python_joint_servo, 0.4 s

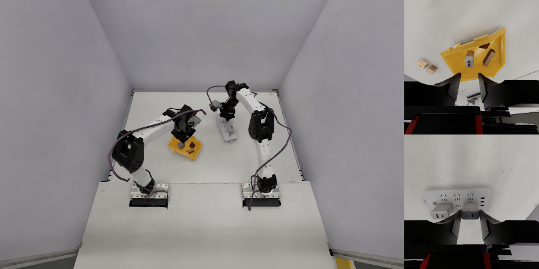R joints 16 136 123 -71 -20 -81, 455 -143 88, -3 38 -93, 98 21 5, 48. L joints -34 95 71 -51 -3 12, 272 140 118, 23 -9 -97, -67 -74 -10, 49. Camera -184 18 974, 49 0 -87, 0 -100 0
right.servo_j([0.278, 2.374, 2.150, -1.246, -0.356, -1.409])
right.gripper.move(0.048)
left.servo_j([-0.599, 1.659, 1.247, -0.891, -0.048, 0.218])
left.gripper.move(0.049)

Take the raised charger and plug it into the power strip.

right.servo_j([0.264, 2.398, 2.150, -1.238, -0.390, -1.438])
right.gripper.move(0.003)
left.servo_j([-0.597, 1.738, 1.152, -0.720, -0.051, 0.239])
